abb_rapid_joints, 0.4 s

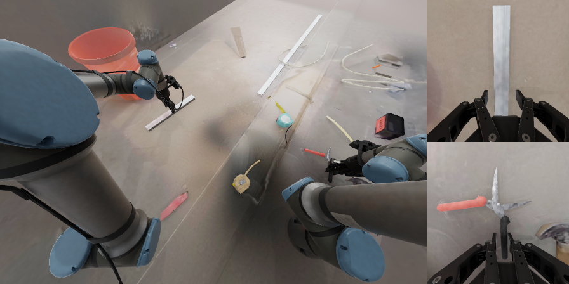R joints 29 -95 146 -139 -90 -36, 261 -584 -4, 0 0 -100, -44 -90 0, 27. L joints -87 -121 -96 -53 92 47, 639 286 10, 0 0 -100, -70 -72 0, 65. Camera 123 1 620, 43 1 -90, 1 -100 -1
T_ROB_R: MoveAbsJ [28.8,-95.3,146.4,-139.3,-90.0,-35.6], vmax, fine, tool0;
T_ROB_R: g_MoveTo 26.6;
T_ROB_L: MoveAbsJ [-87.4,-121.3,-95.5,-53.4,91.6,46.8], vmax, fine, tool0;
T_ROB_L: g_MoveTo 65.1;

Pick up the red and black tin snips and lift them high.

T_ROB_R: MoveAbsJ [28.8,-99.6,144.6,-133.4,-90.0,-35.6], vmax, fine, tool0;
T_ROB_R: g_MoveTo 0.0;
